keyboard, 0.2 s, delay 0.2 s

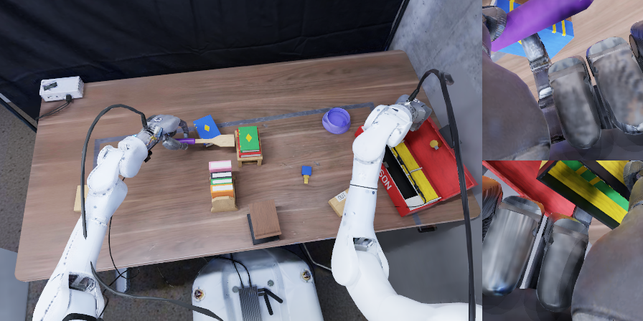R 476 861 554, 13 99 6, -91 14 -40, 28, tips -52 -146 239, -49 -184 239, -25 -147 137, -3 -149 134, 15 -155 126. L -179 930 522, 22 98 2, -14 1 99, 15, tips -67 155 224, -70 181 226, -35 153 129, -16 156 127, 5 164 120. Camera 1038, 0 90 44, 100 0 0

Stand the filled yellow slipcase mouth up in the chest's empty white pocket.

R> d2 f2 w2 i1 j1 x28 L> x15
